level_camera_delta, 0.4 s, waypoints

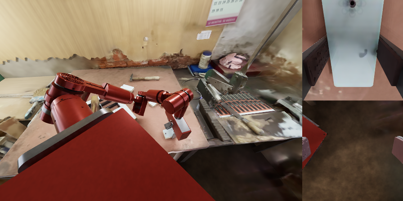R 507 415 -127, 13 97 19, 99 -10 -14, 94. L 123 542 250, 0 100 1, -28 -1 96, 48. Base. Head 46 47. Camera 559, 0 74 68, 100 -1 0

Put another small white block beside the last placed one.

R500500500 L500502499500501500511 B500500500 E500499
